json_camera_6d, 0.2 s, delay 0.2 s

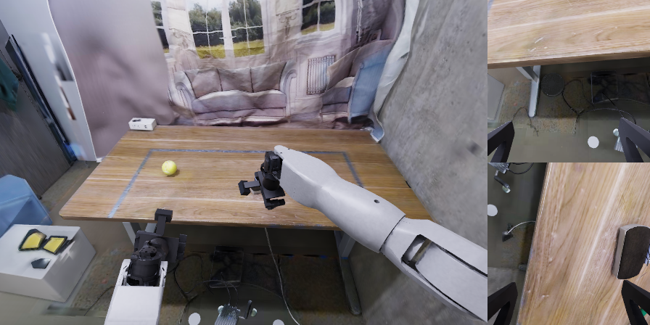R 80 119 849, -9 58 81, -23 -80 56, 89. L -240 232 734, -11 1 99, 98 15 11, 89. Base. Camera 746, 0 -79 -61
{"right": {"position": [0.080, 0.119, 0.849], "rotation": [-0.970, 0.136, -0.201, -0.228, -0.800, 0.556], "gripper": 0.089}, "left": {"position": [-0.240, 0.232, 0.734], "rotation": [0.151, -0.988, 0.029, 0.982, 0.153, 0.111], "gripper": 0.089}, "base": [0.000, 0.000, 0.000]}

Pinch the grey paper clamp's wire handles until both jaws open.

{"right": {"position": [0.080, 0.119, 0.849], "rotation": [-0.970, 0.135, -0.203, -0.228, -0.800, 0.555], "gripper": 0.089}, "left": {"position": [-0.240, 0.232, 0.734], "rotation": [0.151, -0.988, 0.028, 0.982, 0.154, 0.111], "gripper": 0.089}, "base": [0.020, 0.000, 0.000]}
